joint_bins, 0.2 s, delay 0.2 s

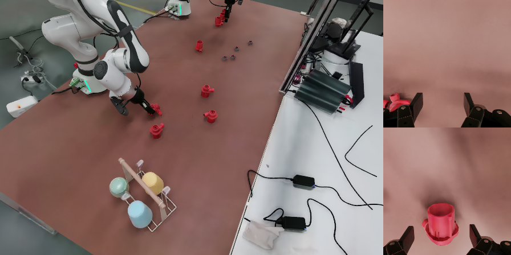R joints -30 3 16 -158 68 151 40, 378 -554 55, 20 41 -89, -90 44 0, 84. L joints -22 -1 8 -151 1 151 -22, 424 437 120, 2 1 -100, 16 -99 -1, 60. Camera 853 -1126 859, -22 56 -80, 89 44 6

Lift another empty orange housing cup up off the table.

128 130 128 129 128 128 127 255 125 140 125 146 126 123 121 181
